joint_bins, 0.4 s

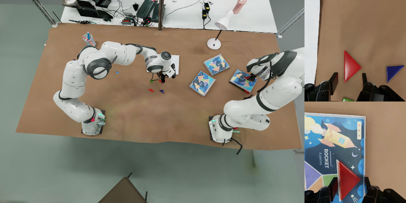R joints -26 17 -8 -141 6 167 -97, 432 -826 45, 14 -8 -99, 84 -52 16, 51. L joints -36 41 -26 -98 25 133 11, 363 -34 50, 1 0 -100, -99 -11 -1, 48. Camera -209 18 1172, 31 2 -95, 6 -100 0

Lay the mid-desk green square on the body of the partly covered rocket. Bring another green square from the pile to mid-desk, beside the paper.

140 107 121 120 114 114 152 112 156 97 126 78 121 151 134 113
